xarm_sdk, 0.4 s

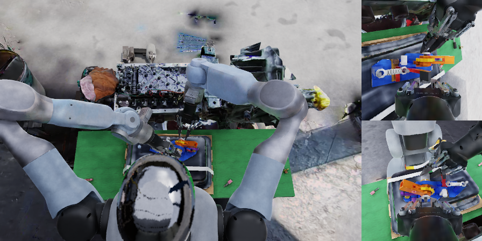R 348 -38 636, -59 15 -80, 25 97 0, 24. L 271 -16 633, -16 -60 -78, -20 -76 62, 30. Camera -28 -38 1726, 38 1 -92, 6 -100 1
right.set_servo_cartesian([347.8, -38.0, 635.9, 179.7, -37.3, 165.9])
right.set_gripper_position(197)
left.set_servo_cartesian([270.7, -15.9, 633.4, 141.5, 0.2, -14.8])
left.set_gripper_position(245)

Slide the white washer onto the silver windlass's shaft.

right.set_servo_cartesian([341.4, -36.6, 636.0, 179.7, -37.2, 166.0])
right.set_gripper_position(0)
left.set_servo_cartesian([270.7, -15.9, 633.4, 141.6, 0.3, -14.9])
left.set_gripper_position(0)
